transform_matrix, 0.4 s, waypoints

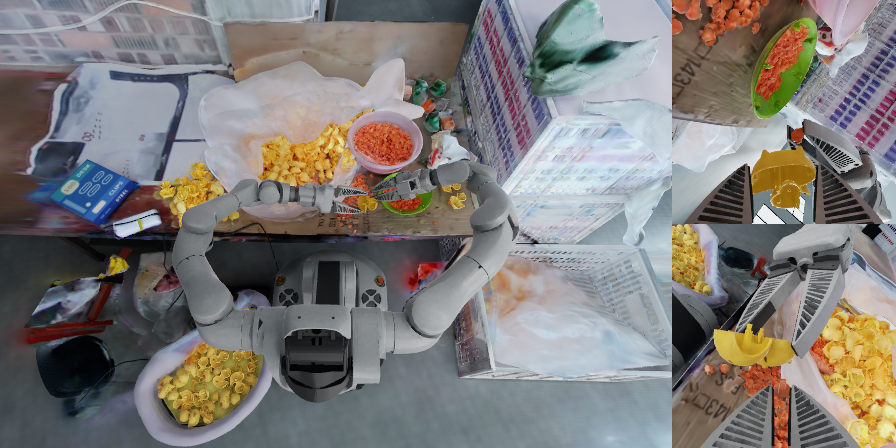R 566 -166 150, 12 77 -63, 79 30 53, 14. L 526 -120 163, 5 -96 -26, 60 -18 78, 60. Camera -143 -42 1268, 46 1 -89, 2 -100 0
right matrix: -0.597 0.793 0.124 0.566 0.563 0.303 0.769 -0.166 0.572 0.529 -0.627 0.150; gripper: 0.014
left matrix: 0.798 0.601 0.049 0.526 0.194 -0.180 -0.964 -0.120 -0.570 0.779 -0.260 0.163; gripper: 0.060

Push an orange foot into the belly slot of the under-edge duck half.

right matrix: -0.599 0.792 0.116 0.565 0.555 0.306 0.774 -0.160 0.578 0.528 -0.623 0.147; gripper: 0.010
left matrix: 0.798 0.601 0.049 0.526 0.194 -0.179 -0.964 -0.120 -0.571 0.779 -0.260 0.163; gripper: 0.046
